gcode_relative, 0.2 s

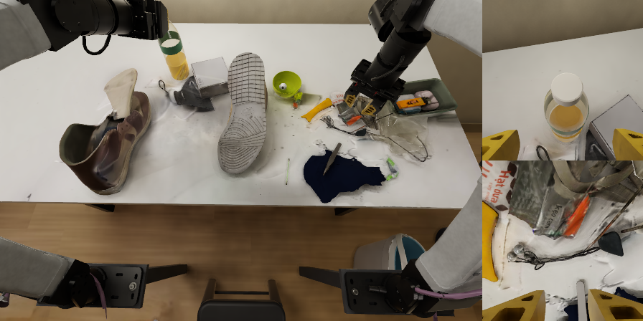R 394 -267 88, -4 0 -100, -61 -79 2, 26. L 509 209 221, 79 -15 -59, -18 -98 1, 58. Camera 57 2 542, 39 1 -92, 2 -100 -1

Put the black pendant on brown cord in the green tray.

T1 G91 G1 X-1.9 Y1.2 Z-5.0 A-0.2 B0.0 C-7.7 S26.4
T2 G91 G1 X0.0 Y0.0 Z0.0 A0.0 B0.0 C0.0 S58.1
